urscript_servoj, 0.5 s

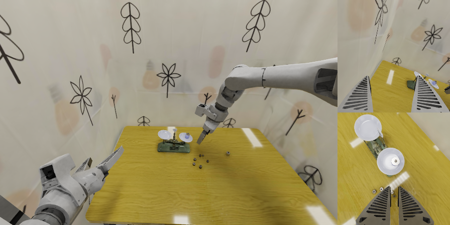R joints 22 -41 -107 -82 71 -58 27, 438 -151 100, 10 24 -96, 80 -59 -6, 20. L joints 140 -17 -9 -168 -18 31 -10, 222 257 240, 94 0 -34, 12 -94 33, 119. Base. Camera -116 25 643, 84 0 -54, 0 -100 0
servoj([0.3917, -0.7152, -1.8654, -1.4296, 1.2387, -1.0103, 0.4663]) # right
rq_move(213) # right
servoj([2.4460, -0.3050, -0.1555, -2.9252, -0.3121, 0.5377, -0.1825]) # left
rq_move(2) # left
set_base([0.000, 0.000, 0.0000])

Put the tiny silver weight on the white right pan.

servoj([0.4517, -0.6710, -2.0443, -1.4391, 0.9308, -0.8035, 0.7465]) # right
set_base([0.000, 0.000, 0.0006])
